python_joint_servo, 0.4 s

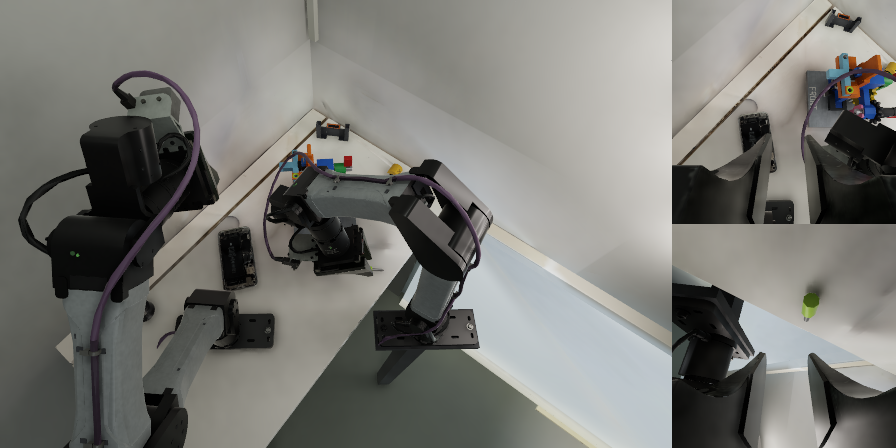R joints 56 96 59 -73 3 -34, 119 -83 65, -15 -31 -94, 99 -2 -15, 34. L joints -5 39 76 -68 0 -11, 164 182 325, 85 -9 -51, 0 -99 17, 26. Camera -192 -8 837, 47 -2 -88, -2 -100 1
right.servo_j([0.972, 1.668, 1.032, -1.279, 0.053, -0.589])
right.gripper.move(0.034)
left.servo_j([-0.090, 0.685, 1.327, -1.185, 0.009, -0.194])
left.gripper.move(0.026)

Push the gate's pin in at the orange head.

right.servo_j([0.971, 1.677, 1.030, -1.174, 0.070, -0.589])
right.gripper.move(0.035)
left.gripper.move(0.027)
